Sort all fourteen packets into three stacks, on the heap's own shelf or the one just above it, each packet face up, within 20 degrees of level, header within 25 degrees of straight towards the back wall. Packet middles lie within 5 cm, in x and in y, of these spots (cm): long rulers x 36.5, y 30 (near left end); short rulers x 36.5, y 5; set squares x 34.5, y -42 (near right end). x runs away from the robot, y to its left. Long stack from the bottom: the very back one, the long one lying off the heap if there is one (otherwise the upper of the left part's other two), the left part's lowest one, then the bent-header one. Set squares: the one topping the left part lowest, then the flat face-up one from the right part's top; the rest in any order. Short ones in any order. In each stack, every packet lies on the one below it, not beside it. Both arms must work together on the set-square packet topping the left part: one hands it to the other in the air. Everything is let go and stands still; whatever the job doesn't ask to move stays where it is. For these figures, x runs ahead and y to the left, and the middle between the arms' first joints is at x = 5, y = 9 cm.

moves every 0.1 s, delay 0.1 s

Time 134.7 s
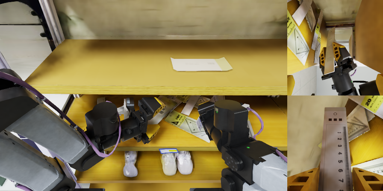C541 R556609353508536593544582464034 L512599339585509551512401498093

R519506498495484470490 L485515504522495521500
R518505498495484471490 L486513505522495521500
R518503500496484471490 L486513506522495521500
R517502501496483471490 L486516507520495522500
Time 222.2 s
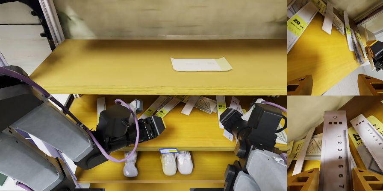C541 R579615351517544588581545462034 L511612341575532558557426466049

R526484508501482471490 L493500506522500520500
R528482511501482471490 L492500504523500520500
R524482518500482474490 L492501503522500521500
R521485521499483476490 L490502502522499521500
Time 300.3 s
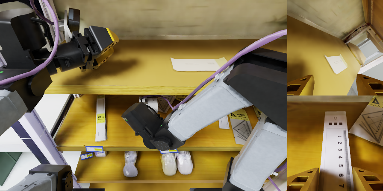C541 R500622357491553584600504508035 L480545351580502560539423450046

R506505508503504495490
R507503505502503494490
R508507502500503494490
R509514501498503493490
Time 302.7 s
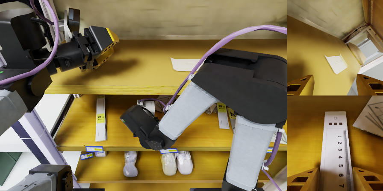C541 R500629360494556582600502506035 L480545351580502560539423450046

R505504497499500497490
R503502498
hold
hold
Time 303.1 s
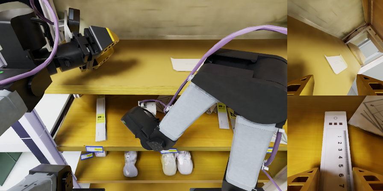C541 R502630359496557582600499505035 L480545351580502560539423450046

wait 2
R499500500
R499502500
R499502500
R499501501
R498501501500500501514
R498500501501500501510
R498500501501500501507
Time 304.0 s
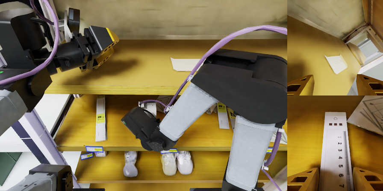C541 R502631359497557582600499505041 L480545351580502560539423450046

R498500501
hold
hold
R499500500500500500511
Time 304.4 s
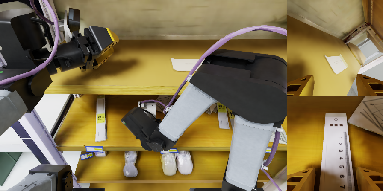C541 R502631359496557582600499505045 L480545351580502560539423450046

R499500500500500500511
R499500500500500500507
hold
hold
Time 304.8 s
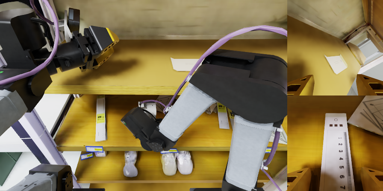C541 R502631359497557582600499505055 L480545351580502560539423450046

hold
R500493499
R500486498502500500500
R500479493
R501472489504500500500
R500468484505500501500
R502470481505501501500
R507476478504502500500
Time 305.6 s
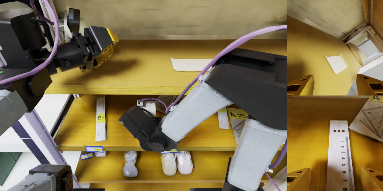C541 R500625356495553584600500507055 L480545351580502560539423450046

R509480476503502499500
R511482475503502499500
R511483474503503499500
R512488482502503499500
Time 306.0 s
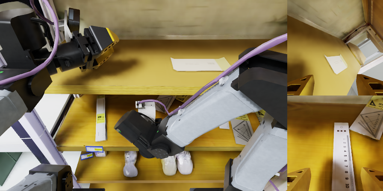C541 R499619349493550586600500508055 L480545351580502560539423450046

R512492490501503498500
R512494497501503499500
R509494498
R522493501500502500537
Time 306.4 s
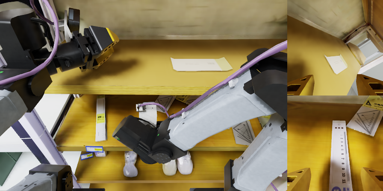C541 R501618346495550586600499507055 L480545351580502560539423450046

R537492503500502500537
R543492505499502499520
R543497505
R538502503498497499500
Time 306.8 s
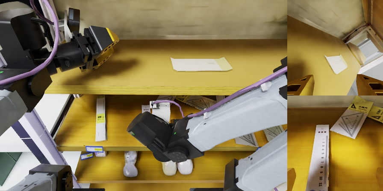C541 R512615347499548588600500501092 L480545351580502560539423450046

R536505500498496499500
R532503501499495501500
R529501502500495502500
R529502502501494502500
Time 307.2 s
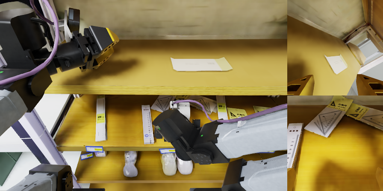C541 R528617348503550587600498498092 L480545351580502560539423450046

R529502503501494501500
R528500504501494500500
R524499504501494500500
R524498503500493499500
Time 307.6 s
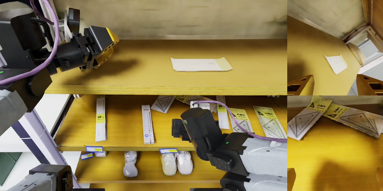C541 R543617349507548588600501492092 L480545351580502560539423450046

R526501502498493498500
R517503500497492497500
R515504499496491497500
R517504498496490498500
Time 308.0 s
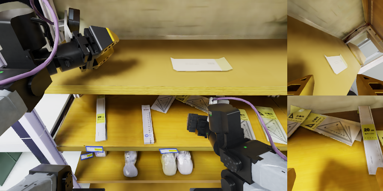C541 R556615351512545588599501486092 L480545351580502560539423450046

R512503498497491499500
R512502498498491500500
R511501498498489500500
R524500496496493500500
